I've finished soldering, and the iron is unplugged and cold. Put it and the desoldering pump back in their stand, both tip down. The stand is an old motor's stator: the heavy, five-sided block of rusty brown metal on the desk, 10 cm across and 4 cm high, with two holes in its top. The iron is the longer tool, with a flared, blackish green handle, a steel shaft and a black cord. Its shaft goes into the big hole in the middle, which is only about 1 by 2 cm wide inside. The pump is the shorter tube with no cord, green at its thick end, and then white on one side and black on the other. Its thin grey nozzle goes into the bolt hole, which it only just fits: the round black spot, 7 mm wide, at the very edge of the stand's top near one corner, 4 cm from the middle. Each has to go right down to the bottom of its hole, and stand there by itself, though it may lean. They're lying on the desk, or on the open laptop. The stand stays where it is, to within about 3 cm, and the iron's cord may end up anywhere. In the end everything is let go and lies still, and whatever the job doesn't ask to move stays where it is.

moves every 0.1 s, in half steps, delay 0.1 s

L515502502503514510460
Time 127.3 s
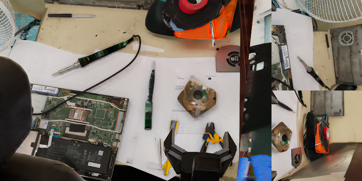C569 R521692301507527596600502492107e505631178 L410697323527560575594500466107e365631210

L530502503503526518460
L540502507504532520460
L542498508506532519460e446512556
L542498508506532519465e447512560
L542498506506534519477
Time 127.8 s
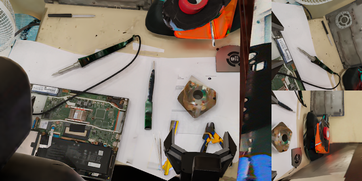C569 R521692301507527596600502492107e505631178 L418698324535563569581518444041e356633220

L542498506506534519491
L540500507506532521500
L542498508506532519500
L544498507506534519500
L540498509506532519500
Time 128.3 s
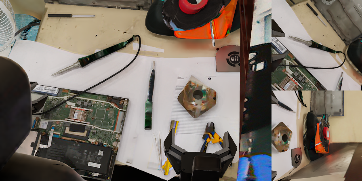C569 R521692301507527596600502492107e505631178 L428699325542568561556534424032e348637237

L542498506506532519500
L542498508506532521500
L542498508506534521500
L542496508506534519500
L538498507506532519500
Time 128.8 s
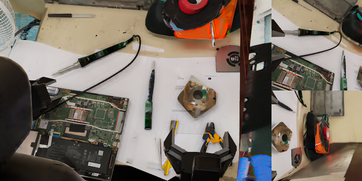C569 R521692301507527596600502492107e505631178 L437700326545574551524545414032e346641256

L538500507506532521500
L538502507506532521500
L540502509506532521500
L538502509506532521500
L538500509506532519500
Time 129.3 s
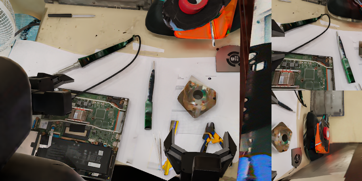C569 R521692301507527596600502492107e505631178 L446700327543580541490550414032e350643275

L538500509506532519500
L540500509506532521500
L540500509506532521500
L540500509506532519500
L538500509506532521500
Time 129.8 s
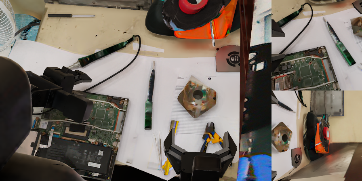C569 R521692301507527596600502492107e505631178 L455701328538587533457548423032e357643290

L539500511506532521500
L539500511506534519500
L537498512508532519500
L537498512508532520500
L538500509506532521500
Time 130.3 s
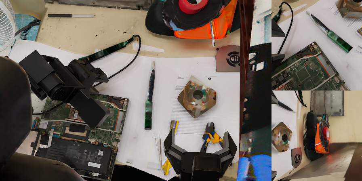C569 R521692301507527596600502492107e505631178 L465702330530592527428540443032e367641303

L537500512506532521500
L537500512506532521500
L537500512506532521500
L537498512506530519500
L537498512506530519500
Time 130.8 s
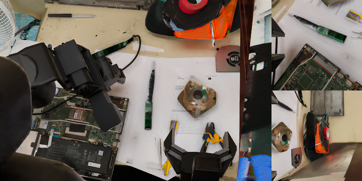C569 R521692301507527596600502492107e505631178 L474702331519595523409526468032e380638313

L539502511506532521500
L541506510506532521500
L548510513506530519500
L546514513505526517500
L535510510506520513500
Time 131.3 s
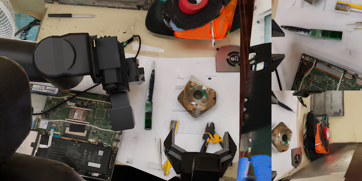C569 R521692301507527596600502492107e505631178 L485705333509597524401510496032e395634319

L526510509505514509500
L523510508502512508500
L523510506502510508500
L518506505502508506500
L516506504501506504500
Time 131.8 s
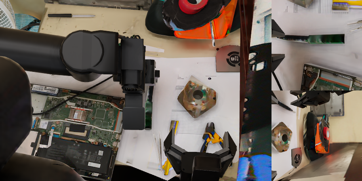C569 R521692301507527596600502492107e505631178 L490707334505597525400503506032e405632321

L512504505501504504500
L511504503501506504500
L511504503501506504500
L514504504501504504500
L509502503
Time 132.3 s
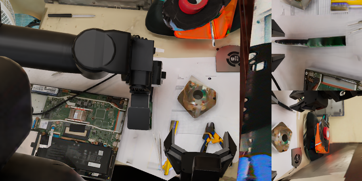C569 R521692301507527596600502492107e505631178 L493709335502597526401500510032e409631320

L504500501e503506495
Le498508494
hold
hold
hold
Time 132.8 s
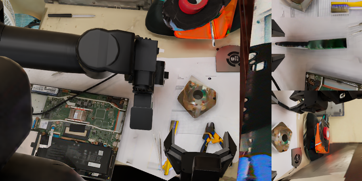C569 R521692301507527596600502492107e505631178 L494709335502597526401499511032e411632320

hold
L501514504500502500500
L504526505
L503524503
L502520499
L502518501
L502518501
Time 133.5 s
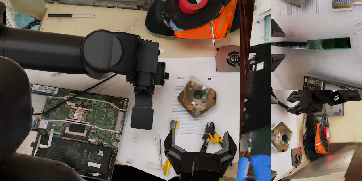C569 R521692301507527596600502492107e505631178 L494714336502597526401499511032e412632319

L502514501
L502512499
L502512499
L502512499
L501512502
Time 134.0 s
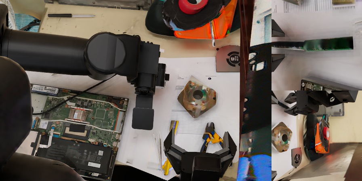C569 R521692301507527596600502492107e505631178 L494717337502597526401499511032e413633318

L502506499500502500468
L501502498500502500468e498508492
L501500498500502500480e498508492
L501502498499500498486
L500500500500500500486
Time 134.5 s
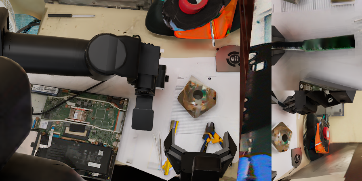C569 R521692301507527596600502492107e505631178 L495718337503597526401499512014e413634317

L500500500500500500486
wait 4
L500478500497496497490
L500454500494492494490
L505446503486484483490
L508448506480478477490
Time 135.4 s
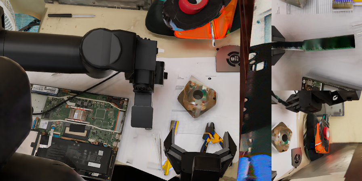C569 R521692301507527596600502492107e505631178 L495711336506598521400505506014e409634318

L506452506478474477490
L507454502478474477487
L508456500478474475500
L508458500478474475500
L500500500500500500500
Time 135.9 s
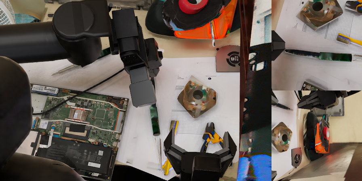C569 R521692301507527596600502492107e505631178 L496700337524597505405524480000e401635318

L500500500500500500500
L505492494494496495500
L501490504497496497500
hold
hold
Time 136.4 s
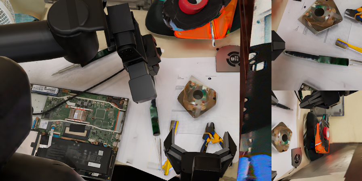C569 R521692301507527596600502492107e506630177 L496700337523597504405524480000e401636318

hold
R497500484 L500514492507506508532
R495500470 L499530484514512519532
R491504457e538470480 L498538480518516524524
R489504451e550468478 L499538482518516526507
R484506455 L497538484516514524500
R489506464 L498534488514512519500
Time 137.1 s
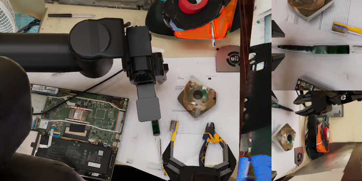C569 R519692292508526596600502492107e512626175 L496709332505599516400506494030e408636317

R494502475e536484493 L496526495510510514500
R496502487e544490499 L498522499504506507500
R494502495 L499520504
L500518506
L501516502
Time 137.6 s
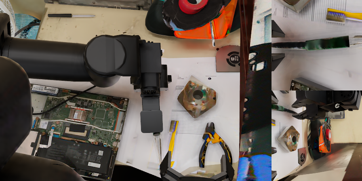C569 R518692289507527596600502492107e517623173 L495715332500598520400500499030e413636315

Re522498504 L500514500
Re526498504 L500510500
L500510500
L501512502
L500512500
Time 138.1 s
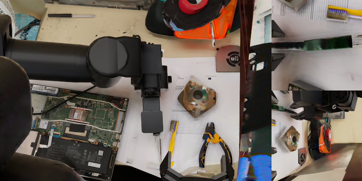C569 R518692289507527596600502492107e519623174 L495717333500598520400500499030e414636315

L500506500501500502469
L499502498501500502469
L499502498500500500481
L500502500500500500486
L500502500500500500486
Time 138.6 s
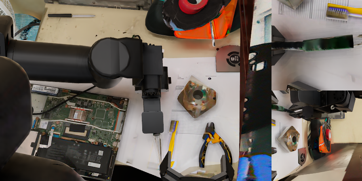C569 R518692289507527596600502492107e519623174 L495718333500598520400500499015e415636314

L498500501500500500486
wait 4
L500494500
L500488500
L502482501
L503476503
L502482506
L502490506
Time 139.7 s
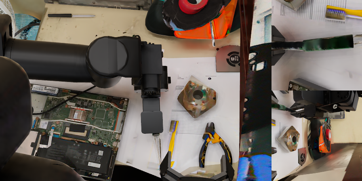C569 R518692289507527596600502492107e520623174 L495715332499598520400500499015e414636315

L501494504
L503494503
L501496504
L501496502
hold
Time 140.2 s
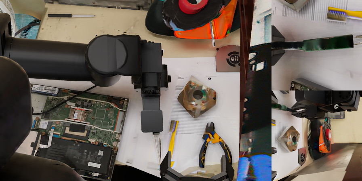C569 R518692289507527596600502492107e520623174 L495715332499598520400500499015e413636315

hold
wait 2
L502482501493490490490
L504464501483480480490
L507456502480476477490
L508456498480476475490
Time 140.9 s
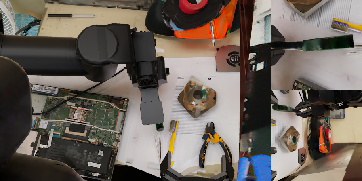C569 R518692289507527596600502492107e520623174 L496708333508599512401510487015e408636316

L508458498480476475490
L506460498478476475490
L513464496478478475490
L517468495480476475490
L520476492480476475490
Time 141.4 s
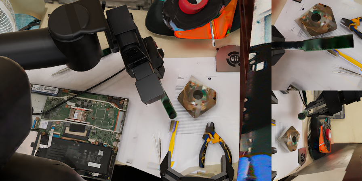C569 R518692289507527596600502492107e520623174 L499698333529596498411527463015e400640314

L522480489478476477490
L522482489478476477490
L526480488478476475490
L524482489478476475490e486516481
L524482489478476475490e486516481
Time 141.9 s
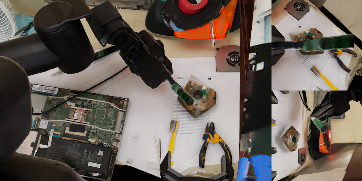C569 R518692289507527596600502492107e520623174 L505692331551585489429535439015e396645308

L520482492480476477490
L522482489480476477490
L523482487478476477490
L527484485478478475490
L531488484478478475490
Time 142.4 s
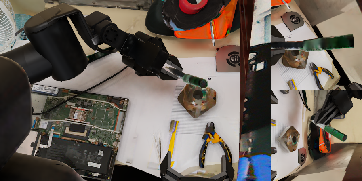C569 R518692289507527596600502492107e520623174 L511687330571570488452535419015e395650301

L531492484478476477490e502520466
L535496483478476475490e504518465
L534502481478478477490
L533506479478478477490
L535504479478476475490
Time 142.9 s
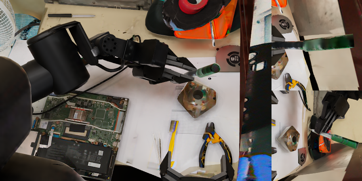C569 R518692289507527596600502492107e520623174 L520685327586551494478526406015e396655291

L536504481478476475490
L536506481476476476490e511510467
L534506481476476476490e509508476
L533508479481478479490
L531512478484484482490
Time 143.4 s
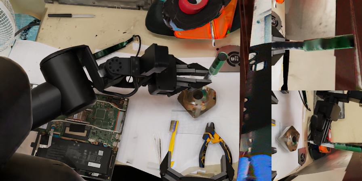C569 R518692289507527596600502492107e520623174 L529685324595531507504510401015e400658282

L525518480486488488490
L518520490489490491490e507498504
L515514489491492492490e501496516
L508510493
L506508492
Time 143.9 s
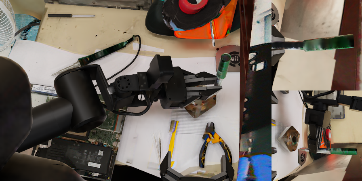C569 R518692289507527596600502492107e520623174 L533689321596524512512500401015e403659280

L505510496
L505512496499500498490e498494521
L505510496e497492526
L501514498
L501508498
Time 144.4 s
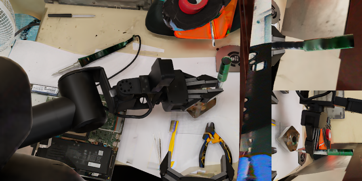C569 R518692289507527596600502492107e520623174 L534692321596523512513500401015e403658282

hold
L503496497
L503496497
L503498497
hold
hold
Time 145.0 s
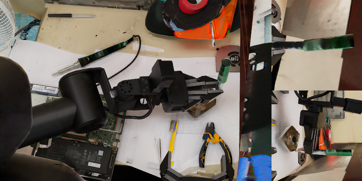C569 R518692289507527596600502492107e520623174 L534692320597523512512500401015e404658283

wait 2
L501506502501498504490
L499510504502498506490
L501506502
L500504500e496494522
L500510500e497492526
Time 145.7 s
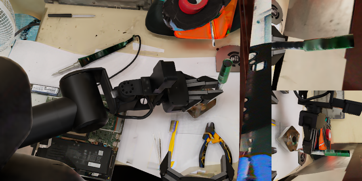C569 R518692289507527596600502492107e520623174 L534693321596525514514500401015e404658283

L498510501
L498506501
hold
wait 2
L496502501
L494502502
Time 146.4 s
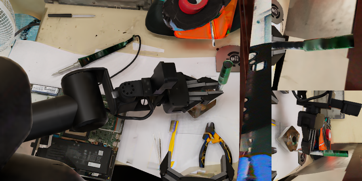C569 R518692289507527596600502492107e520623174 L534694321596525513513501401015e403657286

L496502501
L500502500e497494518
Le497494518
hold
hold
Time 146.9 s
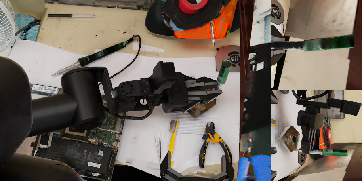C569 R518692289507527596600502492107e520623174 L534695321596525513513501401015e403656288

hold
hold
hold
hold
hold
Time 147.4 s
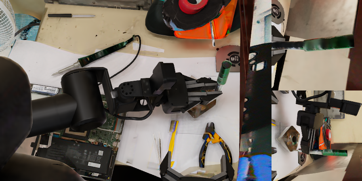C569 R518692289507527596600502492107e520623174 L534695321596525513513501401015e403656288

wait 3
L498502501
L500504500
L500506500
L500508500
L500512500e503494516
L501514498e503492518
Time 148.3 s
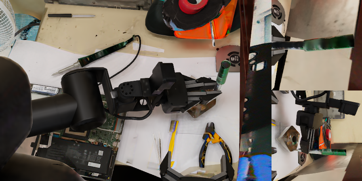C569 R518692289507527596600502492107e520623174 L534696321596525514514500401015e403656289

L499514498
L499512498
L502512499
L501514498
L501512498
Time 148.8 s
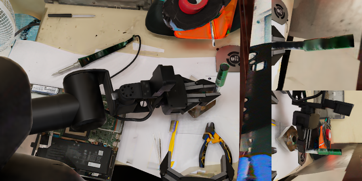C569 R518692289507527596600502492107e520623174 L534699321596525513513501401015e404655290

L501510498
L501506498e503496510
L499506498e501496510
L499506496
L499506496
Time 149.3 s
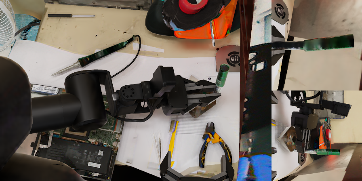C569 R518692289507527596600502492107e520623174 L534700321596525513514501401015e405655291

L499506496
L499506496
L499506496
L499504498
L499504498
L499504498501502502526
L499504498501500502526
L500500500500500500521
L501492502499500498506
L501492502
